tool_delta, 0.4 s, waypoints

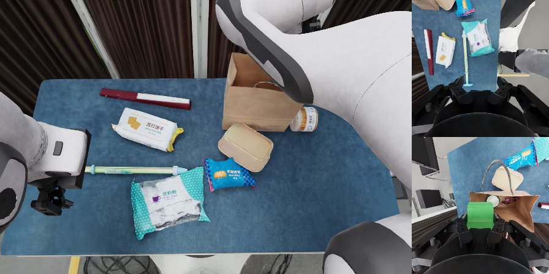R 208 544 443, 34 94 -4, -93 34 10, 60. L -264 553 138, -2 100 0, -1 0 -100, 85. Camera 869, 1 92 39, 100 -1 0

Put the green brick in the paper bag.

R498535599500500500490
